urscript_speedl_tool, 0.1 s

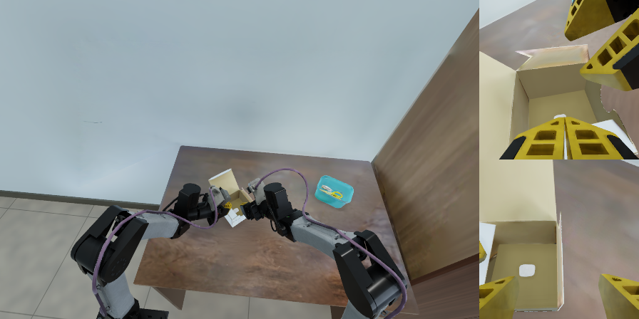R 65 778 445, -47 61 64, 81 0 59, 64. L -21 788 427, 82 42 40, 44 0 -90, 0. Camera 864, 2 77 64, 100 -3 0

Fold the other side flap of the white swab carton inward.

speedl(in_tool([0.000, 0.000, 0.000, 0.00, 0.00, 0.00]), a=5) # right
rq_move(85) # right
speedl(in_tool([0.003, 0.004, -0.002, 0.00, 0.00, 0.00]), a=5) # left
rq_move(255) # left
